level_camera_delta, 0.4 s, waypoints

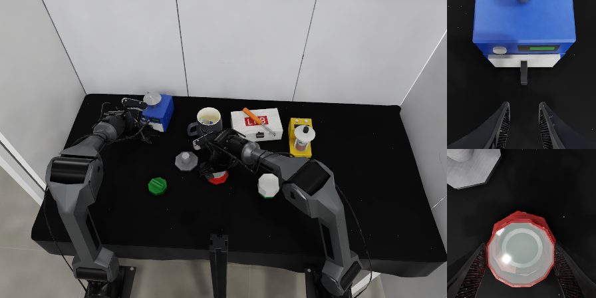R -21 925 577, -14 96 23, 84 0 54, 61. L -267 900 707, 10 86 49, 98 0 -20, 27. Camera 961, 0 81 58, 100 0 0

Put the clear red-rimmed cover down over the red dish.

R500511501501500500490 L500500500500500500499
